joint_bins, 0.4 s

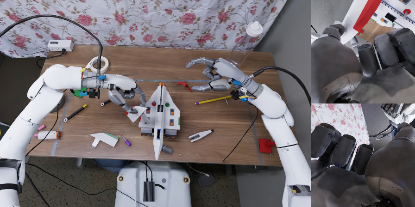R joints -40 -54 -12 -96 24 40 30, 500 -119 420, -11 92 -37, -87 -27 -42, 61, tips -47 -132 235, -43 -206 237, -13 -144 135, 8 -147 132, 28 -154 129. L joints 19 55 29 -105 -25 -10 -62, 412 64 336, -58 -40 -71, 71 -67 -21, 11, tips -55 155 222, -56 175 223, -25 147 126, -5 154 128, 13 161 121. Camera 149 4 947, 43 0 -90, 2 -100 1

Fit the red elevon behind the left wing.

73 122 155 115 168 83 87 174 128 128 128 128 128 128 128 128 128 128 128 128 128 128 128 112 141 162 146 108 203 119 0 128 128 128 128 128 128 128 128 128 128 128 128 128 128 128
